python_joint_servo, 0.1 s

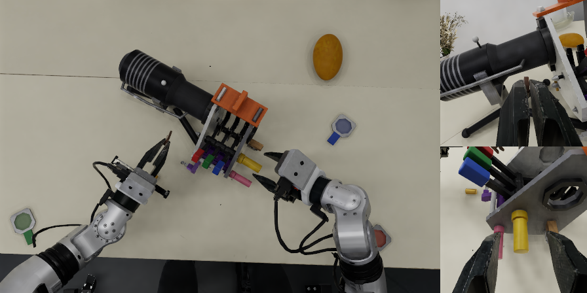R joints -27 -30 0 -32 8 64 60, 289 -63 134, 43 76 -48, 87 -49 2, 38. L joints -28 73 -58 -13 -38 -28 22, 322 121 144, 86 -51 1, -47 -82 -33, 3. Camera 144 13 840, 25 1 -97, 3 -100 0
right.servo_j([-0.473, -0.515, 0.002, -0.561, 0.146, 1.115, 1.041])
right.gripper.move(0.038)
left.servo_j([-0.492, 1.266, -1.013, -0.222, -0.660, -0.482, 0.380])
left.gripper.move(0.003)

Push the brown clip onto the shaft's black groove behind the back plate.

right.gripper.move(0.037)
left.servo_j([-0.471, 1.216, -1.013, -0.254, -0.682, -0.516, 0.410])
left.gripper.move(0.000)
